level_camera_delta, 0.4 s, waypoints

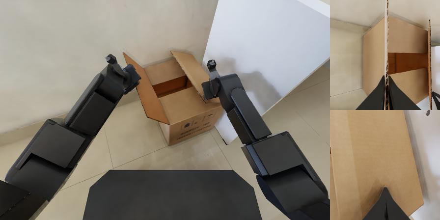R 195 512 391, -2 87 50, 97 -10 21, 0. L -115 465 403, 30 77 57, 77 -54 33, 5. Base. Camera 863, 0 87 50, 100 0 0

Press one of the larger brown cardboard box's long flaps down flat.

R505542501494507507500 L500501498499500500496 B500500500
